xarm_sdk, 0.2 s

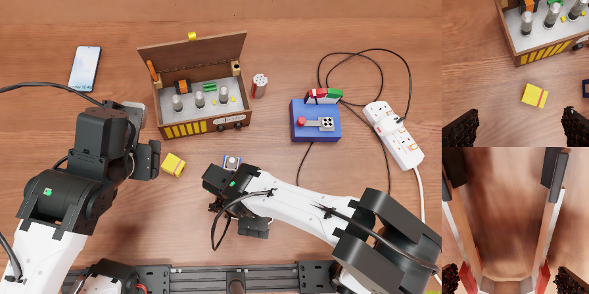R 152 -70 24, -3 -24 -97, 98 -20 1, 80. L 266 184 220, 56 -9 -82, -17 -99 0, 65. Camera 65 30 792, 32 -1 -95, -3 -100 0
right.set_servo_cartesian([151.8, -69.9, 23.5, 179.2, 13.9, 78.3])
right.set_gripper_position(696)
left.set_servo_cartesian([266.3, 183.6, 219.8, 179.9, -34.5, -9.5])
left.set_gripper_position(569)

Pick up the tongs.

right.set_servo_cartesian([151.5, -73.2, 16.5, 180.1, 15.4, 78.0])
right.set_gripper_position(694)
left.set_servo_cartesian([266.2, 183.6, 220.1, 179.9, -34.5, -9.6])
left.set_gripper_position(573)
